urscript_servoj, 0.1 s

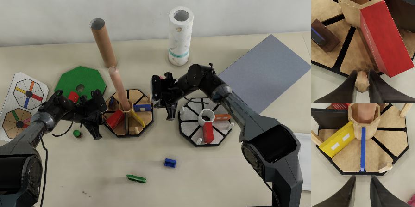R joints 28 125 -97 37 56 -82, 396 11 102, 2 54 -84, 100 -2 1, 17. L joints -2 110 -61 -35 43 93, 361 211 53, 14 -37 -92, -93 -37 1, 13. Camera 70 22 865, 39 0 -92, -5 -100 -2
servoj([0.4839, 2.1809, -1.6948, 0.6488, 0.9826, -1.4322]) # right
rq_move(211) # right
servoj([-0.0272, 1.9229, -1.0720, -0.6093, 0.7424, 1.6252]) # left
rq_move(223) # left

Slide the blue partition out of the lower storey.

servoj([0.4839, 2.1815, -1.6957, 0.6488, 0.9830, -1.4322]) # right
rq_move(212) # right
servoj([-0.0272, 1.9235, -1.0733, -0.6092, 0.7460, 1.6252]) # left
rq_move(255) # left
